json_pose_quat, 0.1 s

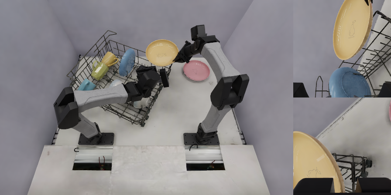R 410 -152 231, 49 37 -79, -39 -72 -58, 5. L 313 40 261, 96 -11 -26, -28 -30 -91, 37. Camera -191 10 855, 49 0 -87, 0 -100 0
{"right": {"position": [0.410, -0.152, 0.231], "rotation": [0.262, -0.906, 0.271, -0.194], "gripper": 0.005}, "left": {"position": [0.313, 0.040, 0.261], "rotation": [0.324, -0.617, 0.497, -0.517], "gripper": 0.037}}

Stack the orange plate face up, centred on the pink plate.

{"right": {"position": [0.426, -0.181, 0.254], "rotation": [0.287, -0.876, 0.309, -0.235], "gripper": 0.000}, "left": {"position": [0.326, 0.080, 0.252], "rotation": [0.344, -0.650, 0.473, -0.486], "gripper": 0.020}}
